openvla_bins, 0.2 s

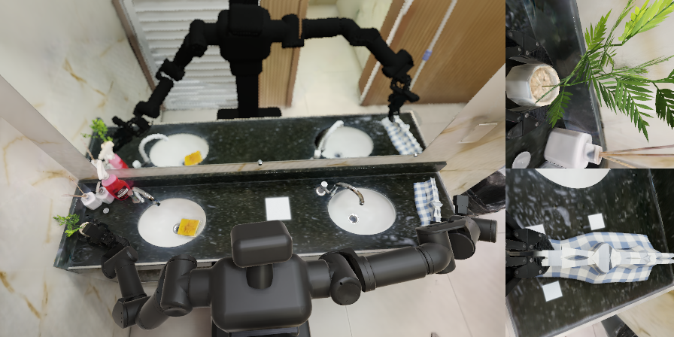R 833 258 1245, 8 16 98, 98 17 -11, 7. L -792 281 1285, -87 -18 47, 41 -80 44, 59. Camera 1272, -1 -49 -87

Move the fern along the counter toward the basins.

129 132 138 129 128 129 0 128 128 128 128 128 128 108
